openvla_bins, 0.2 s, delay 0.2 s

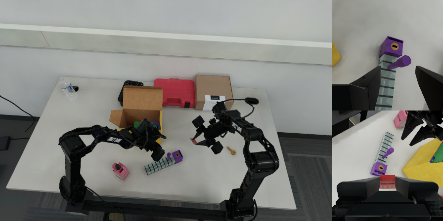R 144 148 974, -62 48 61, -58 -81 5, 26. L -31 192 1023, 62 35 70, 52 49 -70, 41. Camera 1136, 2 -55 -84

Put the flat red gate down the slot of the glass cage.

116 133 146 104 134 136 0 128 128 128 128 128 128 133
